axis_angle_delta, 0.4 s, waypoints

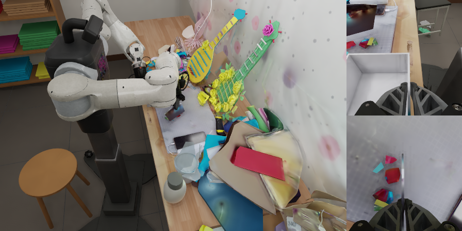R 345 107 73, 13 -12 -98, 62 -77 18, 2. L 191 236 51, 14 -77 -62, -98 -18 0, 3. Camera 288 -803 945, 4 70 -71, 100 -6 0

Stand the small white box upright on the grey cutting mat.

right position: 1.8 0.8 -0.2; rotation: -0.09 -0.18 0.98 27.2; gripper: 0.0
left position: -7.8 -5.1 0.1; rotation: -0.87 0.49 -0.10 0.6; gripper: 0.0
